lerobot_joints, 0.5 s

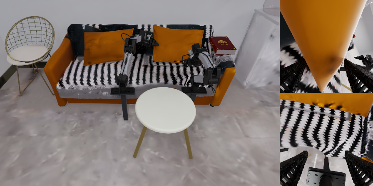R joints 8 36 42 -65 -1 -1, 166 -285 530, 50 8 -86, 15 -99 -1, 94. L joints -18 141 124 -32 57 -8, 515 -2 535, 8 -91 -41, -59 -37 71, 94. Camera -1172 142 1459, 73 1 -68, 0 -100 -1
{"right_j1.pos": 7.6, "right_j2.pos": 36.0, "right_j3.pos": 41.7, "right_j4.pos": -65.3, "right_j5.pos": -0.7, "right_j6.pos": -1.1, "right_grip.pos": 100, "left_j1.pos": -17.7, "left_j2.pos": 140.9, "left_j3.pos": 124.5, "left_j4.pos": -31.7, "left_j5.pos": 57.1, "left_j6.pos": -8.3, "left_grip.pos": 100}

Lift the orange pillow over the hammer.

{"right_j1.pos": 7.6, "right_j2.pos": 36.0, "right_j3.pos": 41.7, "right_j4.pos": -65.3, "right_j5.pos": -0.7, "right_j6.pos": -1.1, "right_grip.pos": 100, "left_j1.pos": -17.6, "left_j2.pos": 140.1, "left_j3.pos": 123.5, "left_j4.pos": -29.9, "left_j5.pos": 55.0, "left_j6.pos": -8.7, "left_grip.pos": 100}
